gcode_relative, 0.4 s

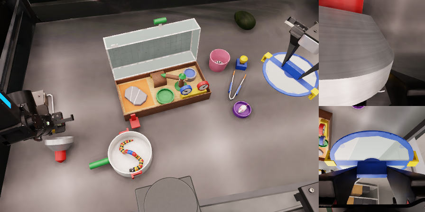R 287 -349 272, -23 50 -84, -91 -42 0, 46. L 417 297 19, 46 1 -89, -1 100 0, 32. Camera 32 38 713, 47 -11 -88, -24 -97 0

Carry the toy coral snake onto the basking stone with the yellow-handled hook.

T1 G91 G1 X0.0 Y0.0 Z0.0 A0.0 B0.0 C0.0 S0.2
T2 G91 G1 X0.1 Y0.2 Z-2.1 A0.0 B0.1 C0.1 S0.0
